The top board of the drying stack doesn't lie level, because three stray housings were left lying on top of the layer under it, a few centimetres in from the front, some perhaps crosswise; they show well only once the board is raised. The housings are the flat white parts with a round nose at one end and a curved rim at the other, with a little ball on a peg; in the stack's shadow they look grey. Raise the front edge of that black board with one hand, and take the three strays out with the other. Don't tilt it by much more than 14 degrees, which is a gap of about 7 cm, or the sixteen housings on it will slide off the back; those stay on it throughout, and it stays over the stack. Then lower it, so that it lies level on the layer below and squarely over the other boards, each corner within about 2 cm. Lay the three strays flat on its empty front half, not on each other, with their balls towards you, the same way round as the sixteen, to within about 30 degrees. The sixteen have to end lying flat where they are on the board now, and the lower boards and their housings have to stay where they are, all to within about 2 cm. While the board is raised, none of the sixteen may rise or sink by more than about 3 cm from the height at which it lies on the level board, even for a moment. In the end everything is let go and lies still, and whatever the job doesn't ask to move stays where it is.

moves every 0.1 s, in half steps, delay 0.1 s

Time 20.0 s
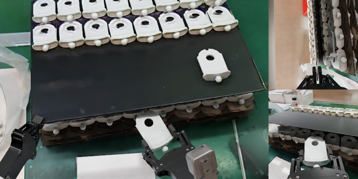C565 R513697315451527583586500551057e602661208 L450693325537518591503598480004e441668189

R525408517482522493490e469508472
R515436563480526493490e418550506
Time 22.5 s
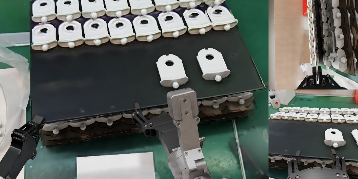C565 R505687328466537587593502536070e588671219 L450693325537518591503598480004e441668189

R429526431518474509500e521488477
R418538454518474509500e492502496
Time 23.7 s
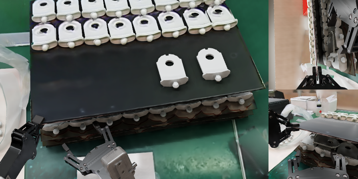C565 R469703320437511577577500563070e577675228 L450693325537518591503598480004e441668189

R496494500
R496494500
R496494500
R498496500
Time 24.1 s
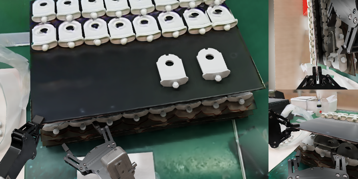C565 R469703320437511577577500564070e577675228 L450693325537518591503598480004e441668189

hold
hold
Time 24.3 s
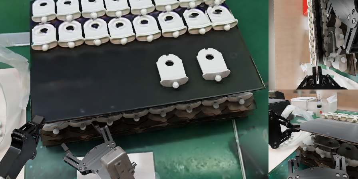C565 R468703320437511577577500564070e577675228 L450693325537518591503598480004e441668189

hold
R489500512496504498460
R479500523490506496460
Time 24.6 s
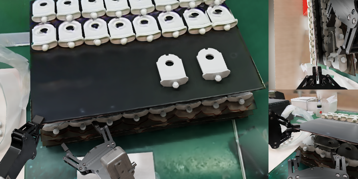C565 R468703321437512577578500563059e575675229 L450693325537518591503598480004e441668189

R470498531488508493463
R472496537488510491483
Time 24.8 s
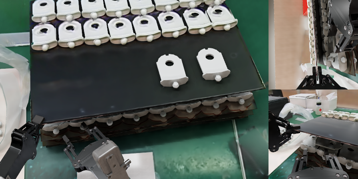C565 R465703323440517578579500561029e572675230 L450693325537518591503598480004e441668189

R470498537490512496493
R472500537492512498500e460500538
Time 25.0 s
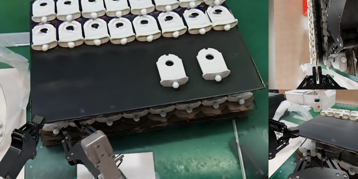C565 R462703327443521580581500558023e567675232 L450693325537518591503598480004e441668189

R474506535494510498500e468498543
R476502535500508498500
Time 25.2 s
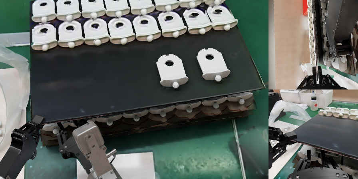C565 R460704330447524581584501555023e563675235 L450693325537518591503598480004e441668189

R483506527
R487508519
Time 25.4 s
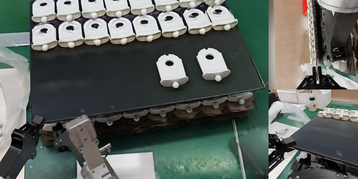C565 R457704333448524582585501553023e560675238 L450693325537518591503598480004e441668189

R493510520500504500500e492496534
R493510518e494494538
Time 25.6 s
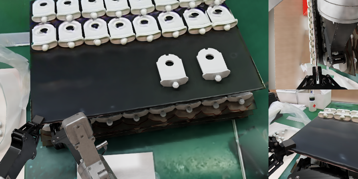C565 R456705334449524583586502552023e559675240 L450693325537518591503598480004e441668189

R495504512
R502504506
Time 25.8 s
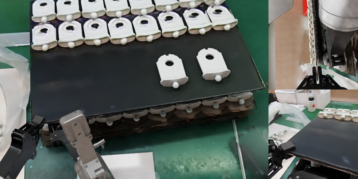C565 R455705336449523583585501552023e559674243 L450693325537518591503598480004e441668189

R502504502
R502504502
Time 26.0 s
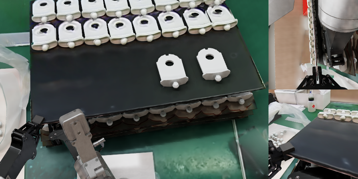C565 R455705336449524583585501552023e559674243 L450693325537518591503598480004e441668189

R502502502
R502502500
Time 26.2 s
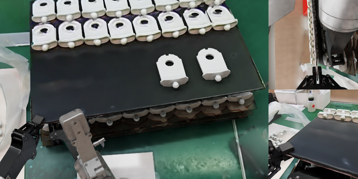C565 R456706336450524583586501552023e559674243 L450693325537518591503598480004e441668189

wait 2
R502502500500500500478
R502502500500500500478
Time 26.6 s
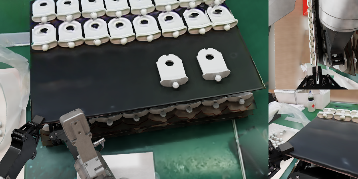C565 R456706336450524583586501552013e559674243 L450693325537518591503598480004e441668189

R502502500500500500488
hold
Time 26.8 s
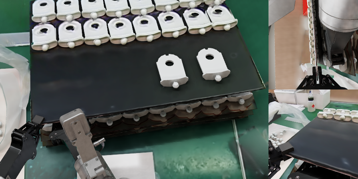C565 R456706336450524583586501552003e559674243 L450693325537518591503598480004e441668189

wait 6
R508490498
R516480497502500502498
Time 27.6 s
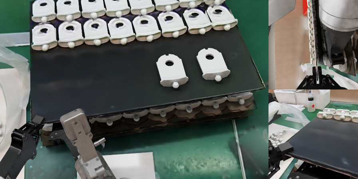C565 R456705336449524583585501552003e560674243 L450693325537518591503598480004e441668189

R530474493506500504498
R545476488508498504498e558502501
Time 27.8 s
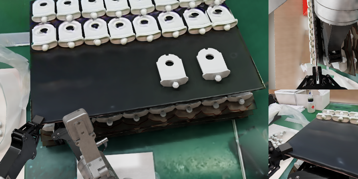C565 R459703335449522583585501552003e563674242 L450693325537518591503598480004e441668189

R554482459508490504498e585500490
R557486433508484502498
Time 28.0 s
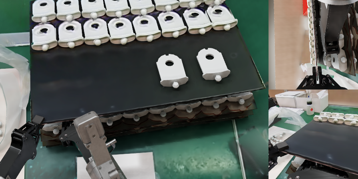C565 R464700332446518582584502554003e570674241 L450693325537518591503598480004e441668189

R560494409502474500498
R559494399500466500498
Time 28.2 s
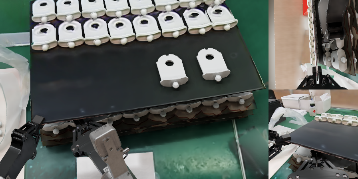C565 R468699326441517579581501559003e578674239 L450693325537518591503598480004e441668189

R563486401500464498498
R563480403498462498498e617448474
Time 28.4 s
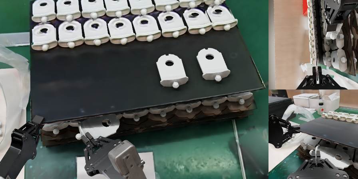C565 R475698313429517569570501571003e594669236 L450693325537518591503598480004e441668189

R553444436494460498498e604442495
R545414472490462496498
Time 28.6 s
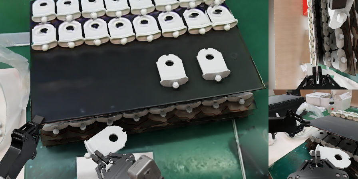C565 R480694304420520556558504581003e604664236 L450693325537518591503598480004e441668189

R533404522492460496498
R524420549492458494498
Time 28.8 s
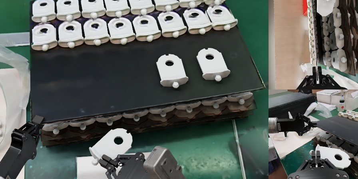C565 R483686304412523542545509589003e611658240 L450693325537518591503598480004e441668189

R516454591494460494498
R507484614494460494498
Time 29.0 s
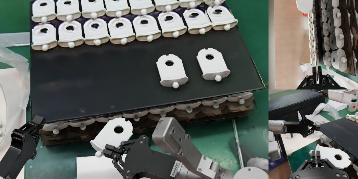C565 R484681310407527526530512595003e612655249 L450693325537518591503598480004e441668189

R504498628492464494498
R496492626492464498498e420492618
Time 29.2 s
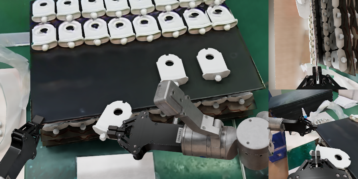C565 R485683321405530512517515597003e608654260 L450693325537518591503598480004e441668189

R493500598494470498498e421492596
R490504576496478498498
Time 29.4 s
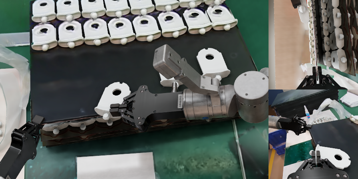C565 R486684329405531502508518598003e602653268 L450693325537518591503598480004e441668189

R492514536498488500498
R493520514
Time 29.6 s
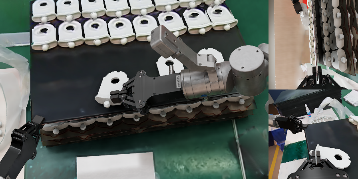C565 R486685336405532495501520598003e596652275 L450693325537518591503598480004e441668189

R494516496
R494506494
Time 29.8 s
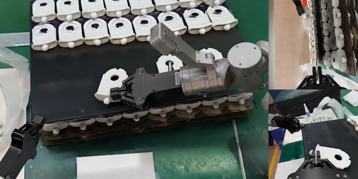C565 R485687336405531495501519598003e595652275 L450693325537518591503598480004e441668189

R496502496
R496502496
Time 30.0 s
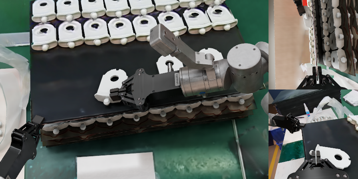C565 R485687336405531494501519598003e595652275 L450693325537518591503598480004e441668189

R496502496
R496502496
R496502496
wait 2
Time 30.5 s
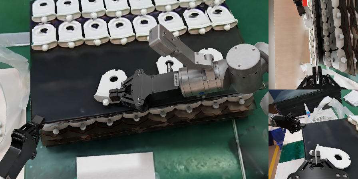C565 R485687336405531494501519598003e595652275 L450693325537518591503598480004e441668189

hold
hold
R500500500500500500540
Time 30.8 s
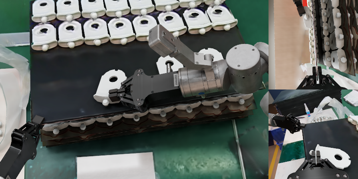C565 R485687336405531494500519598003e595652275 L450693325537518591503598480004e441668189

R500500500500500500540
R518482505500502500534
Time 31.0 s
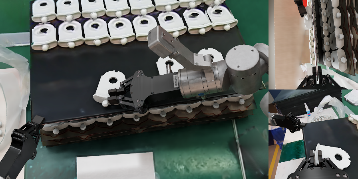C565 R485688335405532494500520598021e595652275 L450693325537518591503598480004e441668189

R536466508502502500515
R544470502506520498500 L500504500502498500497
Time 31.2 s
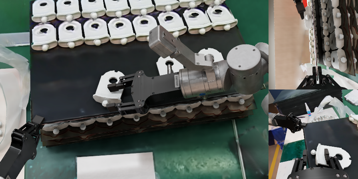C565 R487685335405532494501519598044e598652274 L450693325537518591503598480004e441668189

R541482490506538494500 L500508498504498500497
R539498470506542494500 L500516498506500500497
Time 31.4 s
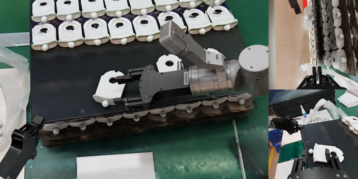C565 R490683336406533505511517598045e602652270 L450693325536517592502598481004e441668189

R538500466506544494500 L500518498506500500497
R534502464506544494500 L500522498508500500497
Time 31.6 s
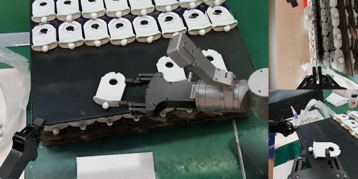C565 R495682334410535525531513594045e610652259 L450696325536514592502599484004e441668189

R532502463506544494500e528514407 L500524496510500500497
R532502463504544494500e516518411 L500526498510500500497
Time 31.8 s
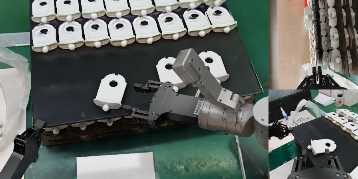C565 R498682331416536541547508588045e613654251 L450698324536511593502599488004e441668190

R530502463504546496500 L502526498510500500497
R526500463506544496500 L502526500510500502497
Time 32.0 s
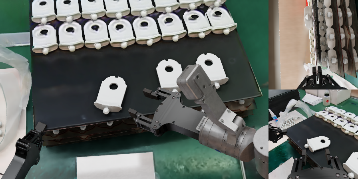C565 R502682329426537556562505579045e614655242 L450701324536508593501600491004e441669190

R524500463506542496500 L500526500510500502497
R518500469504532498500 L500522502508500500497
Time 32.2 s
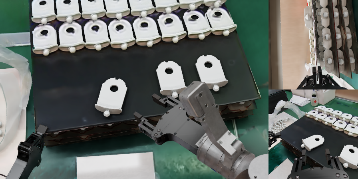C565 R505682326437536569574501568045e613657236 L451703324536505593500600495004e441669192

R509502474500524500500 L500520502508500500497
R505500488500512500500 L500516502506500500497
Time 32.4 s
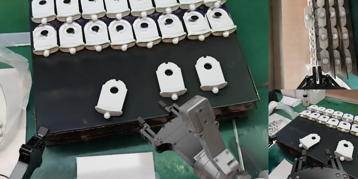C565 R506682324443536574579500561045e612659232 L451706324536502593500600498004e440669193

R498498494 L500512502504500500497
L500506502
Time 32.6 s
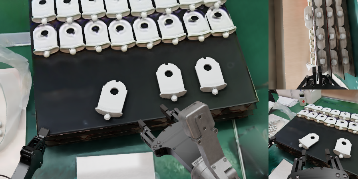C565 R506682323444536575580500560045e611659231 L451707324536501593500600499004e440670194

hold
hold
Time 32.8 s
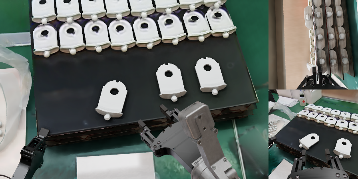C565 R506682323444536575580500560045e611659230 L451707324536500593500600500004e440670194

hold
L500500500500500500514
L500500500500500500513
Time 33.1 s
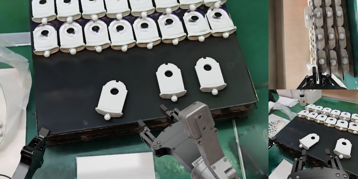C565 R506682323444536575580500560045e611659230 L451707324536500593500600500005e440670194

L491500476500500500511
L482500453
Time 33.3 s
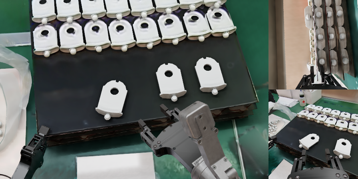C565 R506682323444536575580500560045e611659231 L450706323536499593500600500016e440669193

L477476441
L477446443
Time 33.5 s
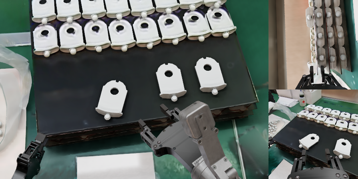C565 R506682323444536575580500560045e611659231 L448704317536500593500600500016e439667188

L480434453
L486438463
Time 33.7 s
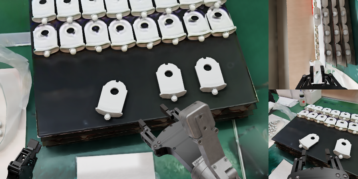C565 R506682323444536575580500560045e611659231 L446697313536500593500600500016e438664182

L493464480
L496490492
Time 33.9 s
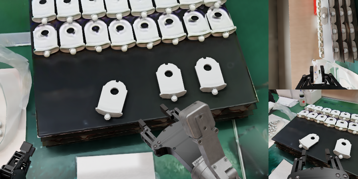C565 R506682323444536575580500560045e611659231 L445693311536500593500600500016e438662179

L498502498
hold
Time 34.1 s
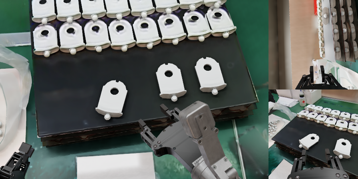C565 R506682323444536575580500560045e611659231 L445693310536500593500600500016e438662179

hold
hold
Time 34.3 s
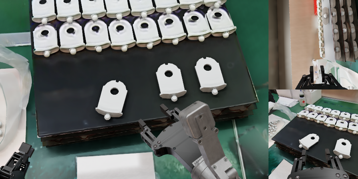C565 R506682323444536575580500560045e611659231 L445693310536500593500600500016e438662179

hold
hold
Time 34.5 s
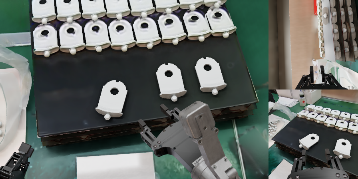C565 R506682323444536575580500560045e611659231 L445693310536500593500600500016e438662179

hold
hold
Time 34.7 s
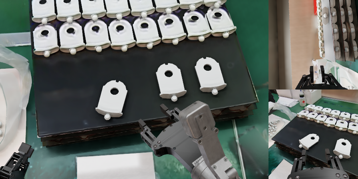C565 R506682323444536575580500560045e611659231 L445693310536500593500600500016e438662179

hold
hold
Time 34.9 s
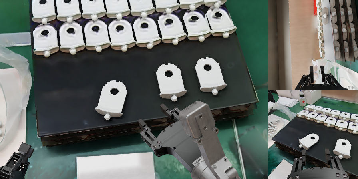C565 R506682323444536575580500560045e611659231 L445693310536500593500600500016e438662179

hold
hold
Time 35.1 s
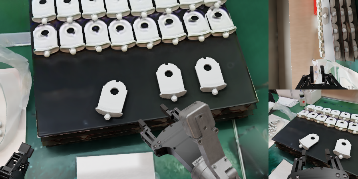C565 R506682323444536575580500560045e611659231 L445693310536500593500600500016e438662179

done
